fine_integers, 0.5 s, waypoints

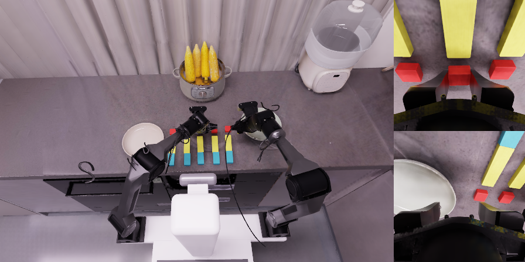R 368 -212 107, 46 6 -88, -14 99 -1, 60. L 417 -6 27, 42 1 -91, 0 100 1, 29. Camera -180 -1 913, 56 1 -83, -3 -100 -3
36765,-21237,10716,-1821,26505,380,5982,41697,-649,2720,-30,27117,94,2897

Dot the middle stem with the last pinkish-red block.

36833,-21244,10675,-1786,26476,425,5990,42181,-313,765,7,27079,422,4322
